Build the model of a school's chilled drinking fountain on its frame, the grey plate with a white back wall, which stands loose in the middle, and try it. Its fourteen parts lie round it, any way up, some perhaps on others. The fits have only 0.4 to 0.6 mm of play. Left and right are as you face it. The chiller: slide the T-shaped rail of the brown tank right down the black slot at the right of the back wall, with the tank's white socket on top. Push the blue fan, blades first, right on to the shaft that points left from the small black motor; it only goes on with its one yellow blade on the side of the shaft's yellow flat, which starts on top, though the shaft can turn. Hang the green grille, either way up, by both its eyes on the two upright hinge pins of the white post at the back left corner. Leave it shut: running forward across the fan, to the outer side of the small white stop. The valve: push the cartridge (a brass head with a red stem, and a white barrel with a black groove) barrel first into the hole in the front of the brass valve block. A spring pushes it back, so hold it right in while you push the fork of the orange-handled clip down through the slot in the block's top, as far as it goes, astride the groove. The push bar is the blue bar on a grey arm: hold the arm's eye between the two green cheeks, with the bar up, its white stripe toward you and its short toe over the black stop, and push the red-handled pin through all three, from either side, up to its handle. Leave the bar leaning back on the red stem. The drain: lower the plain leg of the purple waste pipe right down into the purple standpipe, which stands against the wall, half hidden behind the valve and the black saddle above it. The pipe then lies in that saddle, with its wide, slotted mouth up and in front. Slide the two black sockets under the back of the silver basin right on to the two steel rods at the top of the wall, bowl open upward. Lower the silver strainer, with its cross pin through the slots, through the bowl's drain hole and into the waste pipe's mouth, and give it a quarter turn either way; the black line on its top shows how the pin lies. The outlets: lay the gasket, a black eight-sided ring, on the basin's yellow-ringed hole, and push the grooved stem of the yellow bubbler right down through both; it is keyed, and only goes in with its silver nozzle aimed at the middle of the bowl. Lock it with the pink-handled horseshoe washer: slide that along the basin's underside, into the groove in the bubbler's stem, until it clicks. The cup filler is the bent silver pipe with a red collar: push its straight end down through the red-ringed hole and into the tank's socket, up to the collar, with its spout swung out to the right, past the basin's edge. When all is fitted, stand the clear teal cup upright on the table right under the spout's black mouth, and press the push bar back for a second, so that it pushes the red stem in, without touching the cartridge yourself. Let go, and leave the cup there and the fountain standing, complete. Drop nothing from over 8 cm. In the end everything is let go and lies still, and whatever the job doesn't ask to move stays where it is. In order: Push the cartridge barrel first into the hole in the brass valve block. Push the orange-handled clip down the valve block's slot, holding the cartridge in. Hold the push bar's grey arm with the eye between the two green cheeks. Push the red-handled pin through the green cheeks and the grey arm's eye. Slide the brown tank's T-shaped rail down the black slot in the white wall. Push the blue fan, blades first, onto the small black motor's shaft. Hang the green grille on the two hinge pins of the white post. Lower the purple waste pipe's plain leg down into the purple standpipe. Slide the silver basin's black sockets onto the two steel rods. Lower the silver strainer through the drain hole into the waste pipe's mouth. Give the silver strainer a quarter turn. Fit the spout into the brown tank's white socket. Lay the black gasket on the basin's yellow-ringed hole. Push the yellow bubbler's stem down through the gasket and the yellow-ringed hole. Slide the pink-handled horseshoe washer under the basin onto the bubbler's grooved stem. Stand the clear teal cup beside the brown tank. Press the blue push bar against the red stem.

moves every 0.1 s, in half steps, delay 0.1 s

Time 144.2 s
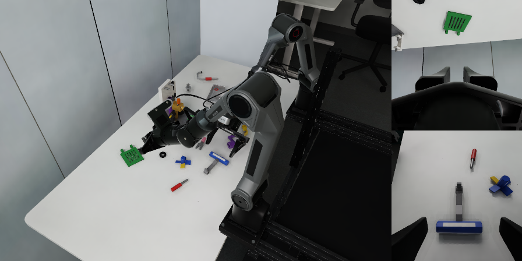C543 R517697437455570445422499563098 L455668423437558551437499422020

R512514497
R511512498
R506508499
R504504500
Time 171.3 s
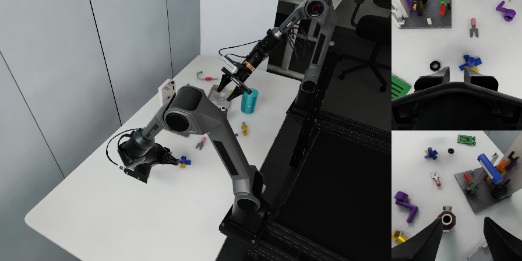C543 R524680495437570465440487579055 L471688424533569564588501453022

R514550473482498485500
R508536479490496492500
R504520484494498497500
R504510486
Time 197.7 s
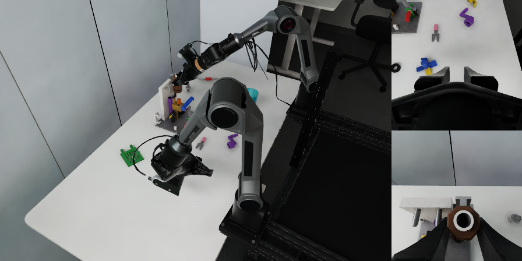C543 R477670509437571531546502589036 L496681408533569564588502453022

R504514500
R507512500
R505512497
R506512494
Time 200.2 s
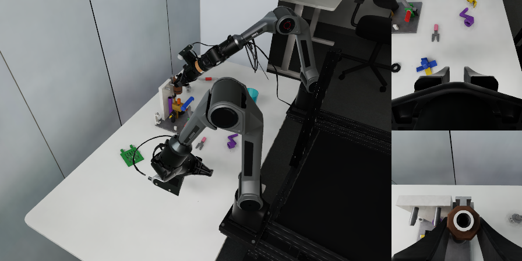C543 R477672509436571531545502589036 L496681408533569564588502453022

R502512496
R502512496
R502512496
R503512498
R502510499
R502510499
R502510499
R502510499
R502508499
R502508499
R503508501
R503508501
R503506501
R502506499
R502506499
R502506499
R500506500
R501506502
R501506502
R502506499
R502504499
R502504499
R502492499
R502476499
R501472495
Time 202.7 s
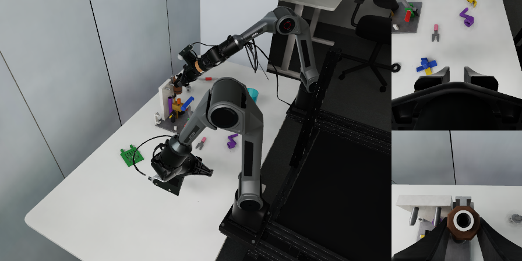C543 R477672509436571531545502589036 L496681408533569564588502453022

R503466494498500497490
R501466495
R497460495
R497466499
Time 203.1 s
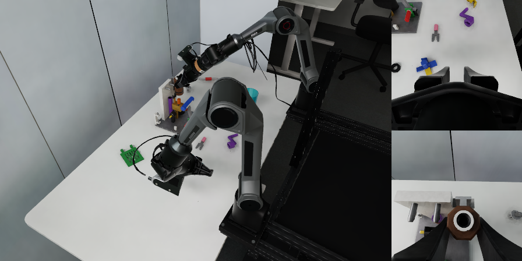C543 R478673508439574530545501589036 L496681408533569564588502453022

R498472504501502506490
R498474504501504506490
R499478505500504507490
R499474505501502506490
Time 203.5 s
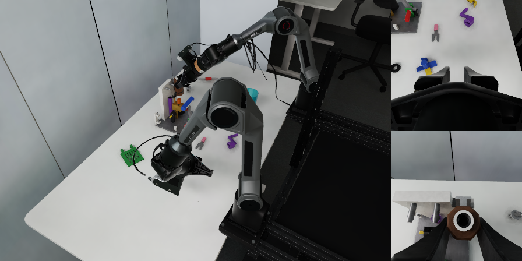C543 R478673509440574530545501589036 L496681408533569564588502453022

R499472505501502506490
R499472505
R499472505
R499470503
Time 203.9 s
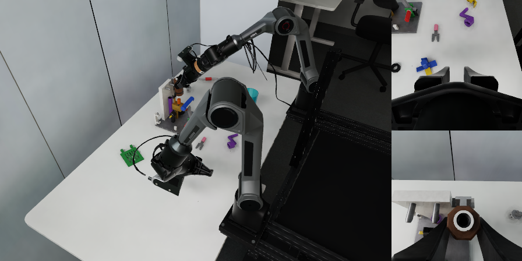C543 R478674509440574530545501589036 L496681408533569564588502453022

R499470503
R500472504
R499474505
R498478504
R498486501
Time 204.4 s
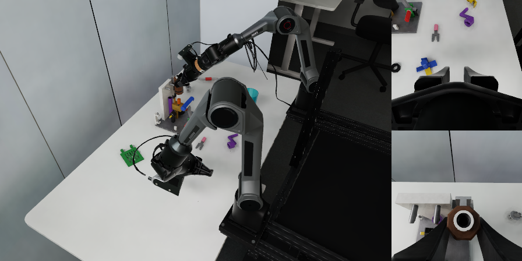C543 R478672509439573531546501589036 L496681408533569564588502453022

R497492499
R497496499
R497498499
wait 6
R498502497
R498506497
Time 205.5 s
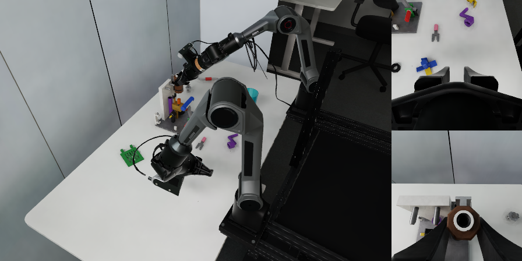C543 R478670509438572531546501589036 L496681408533569564588502453022

R498510497
R498510497
R500510496
R500510496
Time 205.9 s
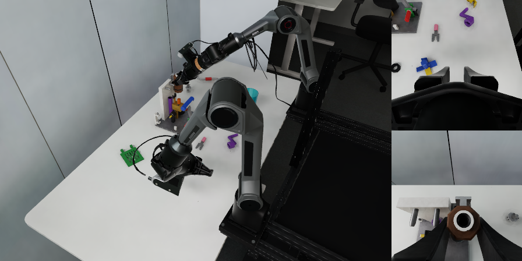C543 R478670510438572532547501588036 L496681408533569564588502453022

R500512496
R500512496
R501512497
R502508496
R505506497
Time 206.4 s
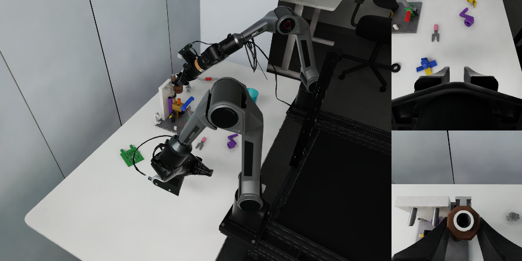C543 R478671509438572532547501588036 L496681408533569564588502453022

R506506494
R505508493
R504506491
R502506492
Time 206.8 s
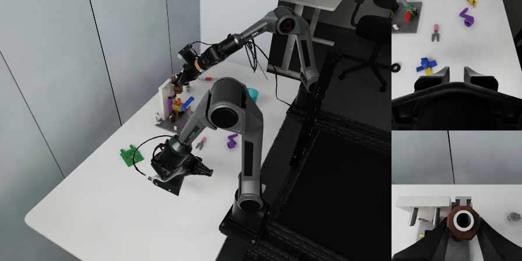C543 R478671509438572532547501588036 L496681408533569564588502453022

R501508495
R499508498
R498506501
R497504502
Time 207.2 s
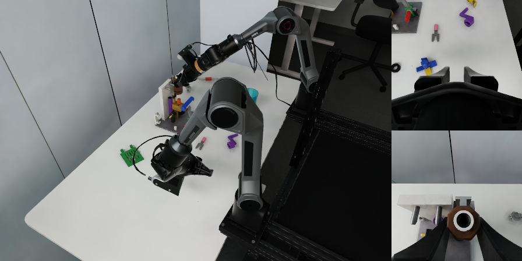C543 R478672508438572531546501589036 L496681408533569564588502453022

R498502504
R499502505
R500502507
R501502506
R503502505
R505502504
R506504503
R508504502
R506504499
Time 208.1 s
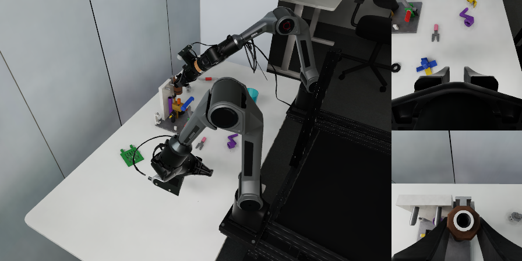C543 R477672509438572531546501589036 L496681408533569564588502453022

R505504497
R502504499
R501510502
R501508502
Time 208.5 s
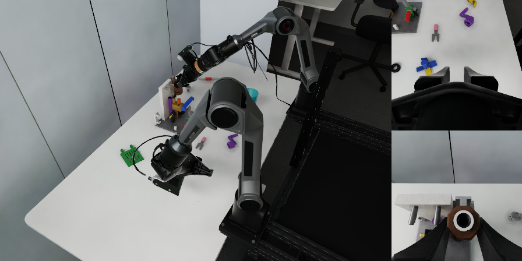C543 R477672509438572531546501589036 L496681408533569564588502453022

R503508501
R503508501
R503508501
R503508501
R503508501
R503508501
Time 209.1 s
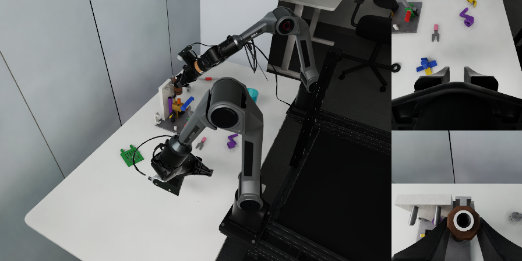C543 R477672509438572531546501589036 L496681408533569564588502453022

R503506501
R502506499
R502506499
R502504499
